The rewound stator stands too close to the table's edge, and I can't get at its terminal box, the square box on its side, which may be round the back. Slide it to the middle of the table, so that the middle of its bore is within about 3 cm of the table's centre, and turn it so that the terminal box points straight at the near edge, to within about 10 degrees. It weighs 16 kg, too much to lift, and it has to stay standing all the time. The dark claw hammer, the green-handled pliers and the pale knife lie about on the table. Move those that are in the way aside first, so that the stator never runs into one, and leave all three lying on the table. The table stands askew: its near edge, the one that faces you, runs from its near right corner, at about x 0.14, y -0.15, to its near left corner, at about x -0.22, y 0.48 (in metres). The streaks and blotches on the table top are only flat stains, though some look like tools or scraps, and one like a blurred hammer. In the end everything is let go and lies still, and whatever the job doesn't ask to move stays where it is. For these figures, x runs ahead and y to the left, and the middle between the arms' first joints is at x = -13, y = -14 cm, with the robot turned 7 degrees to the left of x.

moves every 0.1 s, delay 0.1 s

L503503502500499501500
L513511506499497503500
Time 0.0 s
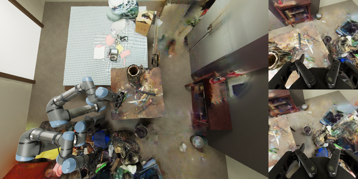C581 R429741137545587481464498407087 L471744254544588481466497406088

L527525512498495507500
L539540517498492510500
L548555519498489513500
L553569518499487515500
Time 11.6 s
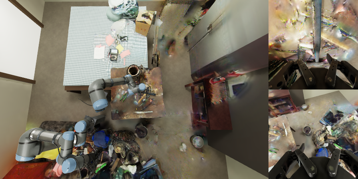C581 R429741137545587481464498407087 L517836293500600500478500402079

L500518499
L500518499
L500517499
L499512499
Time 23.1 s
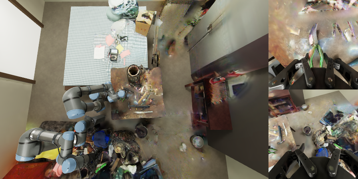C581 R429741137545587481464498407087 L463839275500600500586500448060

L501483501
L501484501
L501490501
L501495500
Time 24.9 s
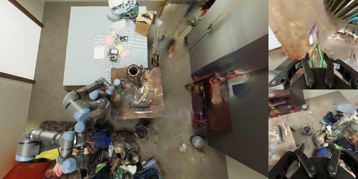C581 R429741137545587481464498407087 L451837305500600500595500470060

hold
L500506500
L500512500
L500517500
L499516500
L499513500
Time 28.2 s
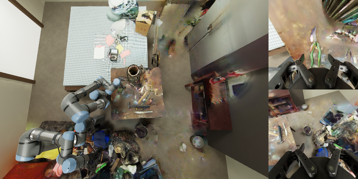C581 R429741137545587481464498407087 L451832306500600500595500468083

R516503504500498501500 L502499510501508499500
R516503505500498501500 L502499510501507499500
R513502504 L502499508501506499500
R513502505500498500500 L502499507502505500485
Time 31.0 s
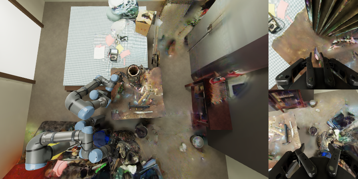C581 R464750155540591489479497402087 L455830328514598515574500433033

R510503512500499501500 L501500508502503498485
R511504512500498501500 L501499508502503498486
R511504512 L501499508502504497500
R511504512500498501500 L501500509503504497500
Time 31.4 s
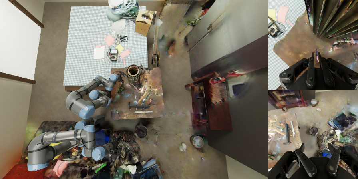C581 R468752158539592490481497402087 L455829331517597517571500430018

R511504513 L501500509503504497500
R511504512500498501500 L501500509503503498500
R510504511 L501500508502503498500
R510503511500498501500 L501500507502503498485
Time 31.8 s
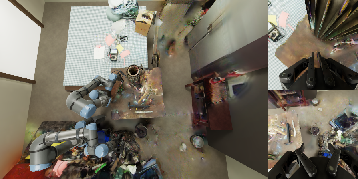C581 R472753163538592491483497401087 L456829335521596520568500426018

R509504513500498501500 L501500508502503497485
R510504513 L501500508502503497485
R509504514501498501500 L501500509502503497500
R510503513 L501499508502503497500
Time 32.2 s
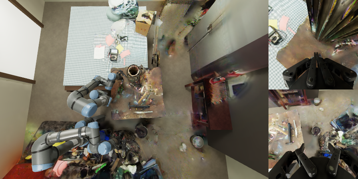C581 R475755167537593492485497401087 L456829338525594522565500424003

R509504514500497501500 L501499509502503497500
R510504514 L501500509502503497500
R509503512 L501500508502503498497
R508503512501499501500 L501500507502503497497
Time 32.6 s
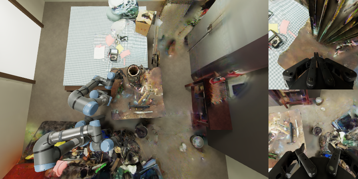C581 R478756172536593493488497401087 L457828341529593523562500421003

R508504513501498501500 L501500507502503497498
R508504515 L501500509502503497500
R508504515500498501500 L501500509502503497500
R508503514 L501499509502503497500
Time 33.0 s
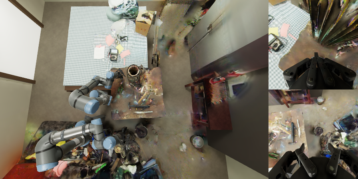C581 R481758177535593494490497401087 L457828344534591524559500419001

R508504514500498501500 L501499508502503496500
R508505515500498501500 L502500508502503497500
R507504513 L501500508502503497500
R507503514500498501500 L502500508502503497500
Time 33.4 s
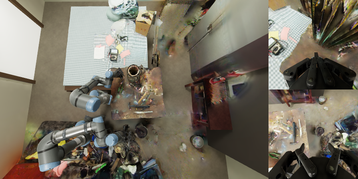C581 R484759181534594495492497400087 L457828347538589526556500417001

R506503514 L501499508502503496500
R507504515500498501500 L502500508502503496500
R506504515501498501500 L501500509502503496500
R507504515 L502500509503503496500
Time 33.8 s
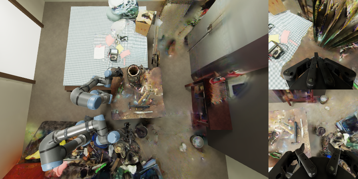C581 R486761186533594496494497400087 L458827351544586526552500415001

R506504516500498501500 L502500508502503496500
R507504516500498501500 L502499508502503497500
R506503514 L501499508502502497500
R505504514500498501500 L501499509502502497500
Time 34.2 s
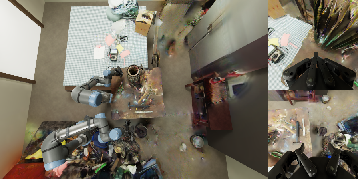C581 R488762192532595497497498400087 L459827354548583527549500413001

R505503515 L502500508502503496500
R506504515500498501500 L502500508502503496500
R505504515 L502499509502503496500
R505504516501498501500 L502500508502503496500
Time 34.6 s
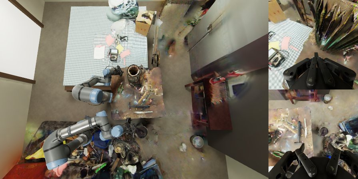C581 R490764197531595497499498400087 L459827357553580528546500411001

R505503516501498501500 L503499509502503496500
R506503516500498501500 L503499509502503496500
R505504514500498501500 L502499508502502496500
R504504515 L502499508502503496500
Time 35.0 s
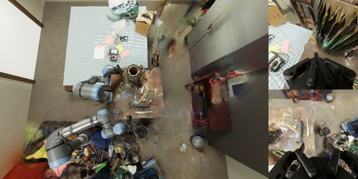C581 R492765202530595499501498400087 L460826360558577528543500410001

R504504515500498501500 L502500508502503496500
R504503517 L503500508502503496500
R504504516500498501500 L503499509502502495500
R504504516501498501500 L503499509502502495500
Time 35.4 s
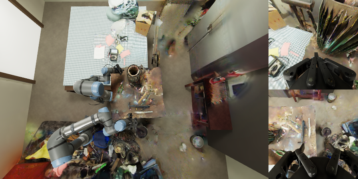C581 R493766208529596499503498400087 L461826363563573527540500408001

R505504516501498501500 L503499509501503495500
R505503516500498501500 L503499509502503496500
R504503515 L503499508502503496500
R503503515500498501500 L503500508502502496500
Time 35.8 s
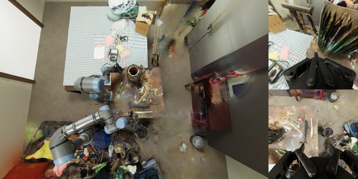C581 R495767213528596500506499400087 L462826366568568527536500407001

R503504515 L504500508501503496500
R504503516500498501500 L504499508501503495500
R503504516500498501500 L504499508502503495500
R503503516500498502500 L504500508502502495500
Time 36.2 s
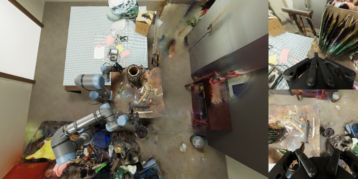C581 R496769219527596501508499400087 L464825369573564525533500406001

R503504517 L505500508502502495500
R503504517500498501500 L505499508501503495500
R503504515 L504499507501503496500
R503503515500498501500 L505500507501503496500
